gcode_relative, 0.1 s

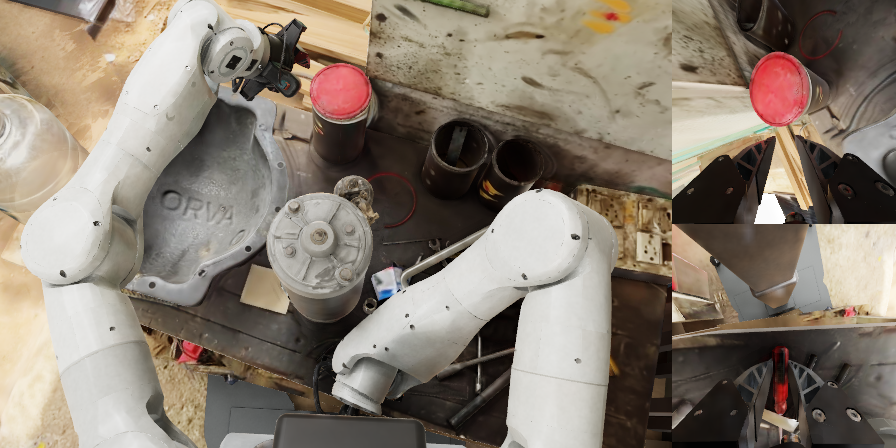R 153 -27 14, -1 0 -100, 33 94 0, 16. L 646 114 235, 37 -38 -85, -59 60 -53, 24. Camera 94 14 1060, 32 2 -95, 6 -100 0

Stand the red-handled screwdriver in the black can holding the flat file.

T1 G91 G1 X0.0 Y2.1 Z5.9 A0.0 B0.0 C0.0 S0.0
T2 G91 G1 X0.0 Y0.0 Z0.0 A0.0 B0.0 C0.0 S26.0
